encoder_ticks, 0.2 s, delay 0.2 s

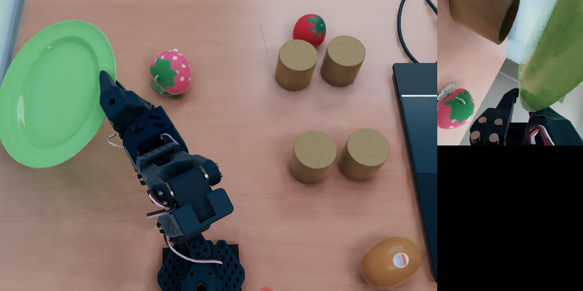R joints -26 -20 74 -42 -151, 226 107 98, 88 43 -20, -3 46 89, 4. Camera -151 -12 650, 45 -3 -89, -5 -100 0
1750,1817,2892,1567,326,4

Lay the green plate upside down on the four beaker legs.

1871,1636,2650,1961,691,0
